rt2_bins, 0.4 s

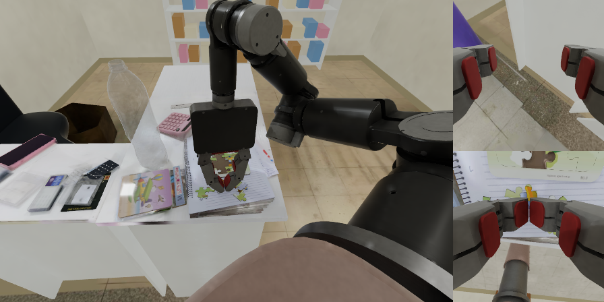R 334 -299 19, -7 7 -99, -55 -83 -2, 8. L 607 413 -226, 74 0 -68, -1 -100 -2, 105. Base. Head -44 45. Camera 59 -54 532, 52 -48 -70, -68 -73 0

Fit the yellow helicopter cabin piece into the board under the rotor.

0 126 130 128 128 129 71 236 128 128 128 128 128 128 0 128 128 128 128 128
